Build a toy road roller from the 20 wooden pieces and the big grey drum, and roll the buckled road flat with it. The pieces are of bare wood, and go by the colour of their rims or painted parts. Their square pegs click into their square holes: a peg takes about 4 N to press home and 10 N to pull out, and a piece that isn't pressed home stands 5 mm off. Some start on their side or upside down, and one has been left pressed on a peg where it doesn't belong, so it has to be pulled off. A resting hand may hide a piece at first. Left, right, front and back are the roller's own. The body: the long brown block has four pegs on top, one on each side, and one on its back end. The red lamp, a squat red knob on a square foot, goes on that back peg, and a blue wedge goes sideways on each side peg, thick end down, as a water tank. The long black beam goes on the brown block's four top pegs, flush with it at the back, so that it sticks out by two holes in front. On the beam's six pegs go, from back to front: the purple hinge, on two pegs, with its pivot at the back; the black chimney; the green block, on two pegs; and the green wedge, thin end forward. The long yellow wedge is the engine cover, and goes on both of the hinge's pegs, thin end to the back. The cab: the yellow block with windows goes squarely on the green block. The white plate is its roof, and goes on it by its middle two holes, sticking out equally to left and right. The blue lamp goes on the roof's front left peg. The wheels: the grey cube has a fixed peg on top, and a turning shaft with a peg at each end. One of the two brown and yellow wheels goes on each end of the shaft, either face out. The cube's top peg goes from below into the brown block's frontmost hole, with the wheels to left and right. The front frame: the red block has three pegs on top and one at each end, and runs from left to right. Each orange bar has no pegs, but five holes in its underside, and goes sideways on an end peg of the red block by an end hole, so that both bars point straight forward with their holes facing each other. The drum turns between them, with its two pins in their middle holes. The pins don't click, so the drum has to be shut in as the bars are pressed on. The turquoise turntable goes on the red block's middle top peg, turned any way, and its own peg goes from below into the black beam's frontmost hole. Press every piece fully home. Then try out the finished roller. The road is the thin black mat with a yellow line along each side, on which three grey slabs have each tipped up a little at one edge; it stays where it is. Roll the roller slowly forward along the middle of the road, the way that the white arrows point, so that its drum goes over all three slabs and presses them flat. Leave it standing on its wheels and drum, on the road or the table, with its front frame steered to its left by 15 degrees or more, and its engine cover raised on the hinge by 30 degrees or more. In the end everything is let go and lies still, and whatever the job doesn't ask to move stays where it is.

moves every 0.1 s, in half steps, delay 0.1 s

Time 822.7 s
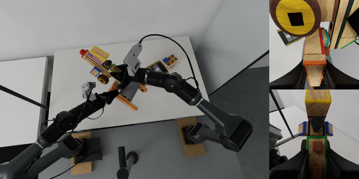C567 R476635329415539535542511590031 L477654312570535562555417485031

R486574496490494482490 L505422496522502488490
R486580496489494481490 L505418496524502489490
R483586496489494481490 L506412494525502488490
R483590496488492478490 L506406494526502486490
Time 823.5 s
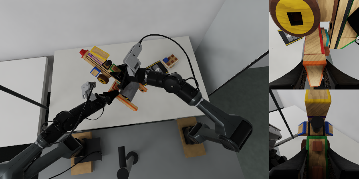C567 R476635329415539535542511590031 L477654312570536562555418486031

R483596496488492478490 L506402494529504485490
R483596496488492478490 L506402494529504485490
R483596496487492477490 L506402494529504485490
R483596496487492477490 L506402494529504485490
R483596496487492477490 L506402494529504485490
R483596496488492478490 L506402494529504485490
R483596496488492478490 L506404494529504485490
R483596496487492477490 L506404494529504485490
R483596496487492477490 L506404494529504485490
R483598496487492477490 L506408494527504484490
R483602496487492477490 L506412494526504486490
R483604496487492477490 L506412494526504486490
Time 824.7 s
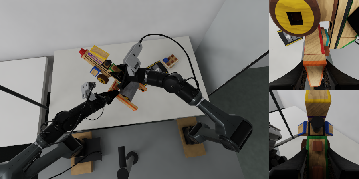C567 R476634329415539535542511590031 L477653312570536562555418485031

R482604498487494477490 L505414496526504486490
R482604498485494476490 L505414496526502486490
R482604498485494476490 L505414496526502486490
R482606498485492476490 L505414496524502485490
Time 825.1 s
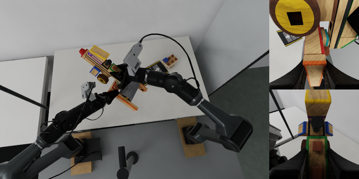C567 R476634329415539535542511590031 L477653312570535562555418485031

R482604498487492477490 L505414496524502485490
R482604498488492475490 L505414496524502485490
R482608498485492476490 L505420496523502487490
R481612500485492476490 L506424499522502488490
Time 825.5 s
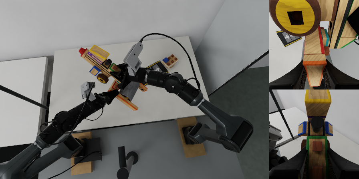C567 R476632328415538536542511590031 L477652312570534562555418484031

R481614500484492473490 L506426499520502487490
R481616500484492473490 L506426499520502487490
R481616500483494475490 L506428499520502487490
R481618500484492473490 L504430498520502487490
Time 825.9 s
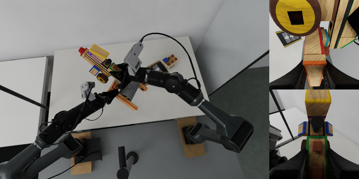C567 R476632328414537536542510590031 L477652312570534562555418483031

R481618500484492473490 L504430498520502487490
R482610502485494476490 L503432499520502487490
R483602503485494478490 L501434498519500486490
R485598505487496480490 L498434499519500486490
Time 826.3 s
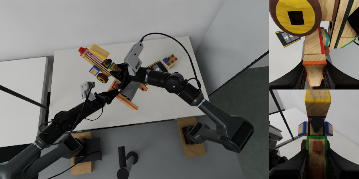C567 R476631328414537536542510590031 L477651312571534562554418483031

R484594506487496480490 L498436499519500486490
R486592507487496480490 L498438499519500486490
R485588509488496482490 L497440501517498485490
R485584512488498482490 L496442499517498485490
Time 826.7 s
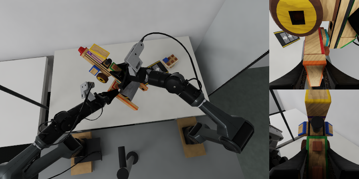C567 R476630328414536536542510590031 L477650311571532562553417482031

R485586512488498482490 L496444499516498487490
R483590511486498481490 L497446501516498487490
R485592512487498480490 L497448501513498487490
R485594512487498480490 L496448499513498487490
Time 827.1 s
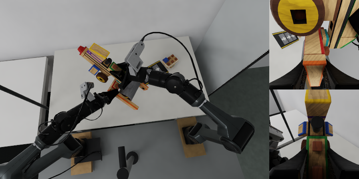C567 R476629327413535536542510590031 L477649312572530563552417480031

R484596513485498478490 L497452498512498489490
R482600512485496478490 L497458501509498489490
R482606512485496476490 L499464502507498490490
R484614513485496476490 L499472502504498493490
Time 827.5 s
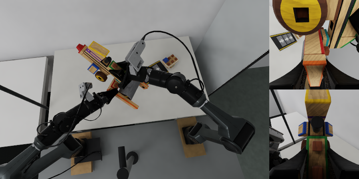C567 R476626327413532537542510590031 L477647311572527564551417478031

R483620515483496475490 L499478502504498493490
R481624514484496473490 L499482502503498495490
R481628514483496472490 L498488503
R483628515481496471490 L497490505
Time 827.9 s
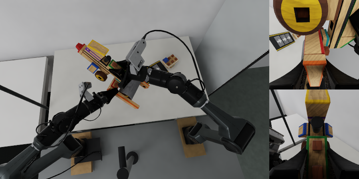C567 R477624327412530537542510590031 L477645311573525563549416478031

R483630515481496471490 L497490505
R483630515481496471490 L497492505
R483632515482496469490 L497494505
R483632515482496469490 L497494505
R481630511482496469490 L499494502
R479628510484496470490 L502496501500500500490
